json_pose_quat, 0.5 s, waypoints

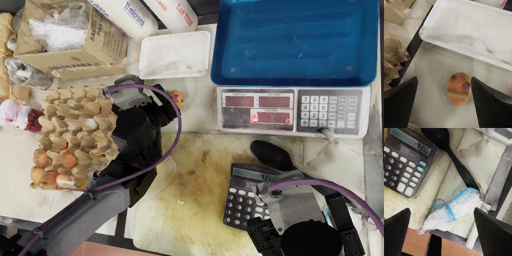R 253 -170 188, 60 24 -76, 37 -93 0, 81. L 502 180 95, 87 33 -35, 35 -94 -1, 70. Camera 290 -200 744, 19 38 -90, 8 -92 -37
{"right": {"position": [0.253, -0.170, 0.188], "rotation": [0.066, -0.922, -0.179, -0.337], "gripper": 0.081}, "left": {"position": [0.502, 0.180, 0.095], "rotation": [0.107, -0.809, -0.145, -0.560], "gripper": 0.070}}

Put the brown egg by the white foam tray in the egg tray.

{"right": {"gripper": 0.080}, "left": {"position": [0.515, 0.159, 0.085], "rotation": [0.077, -0.809, -0.113, -0.571]}}
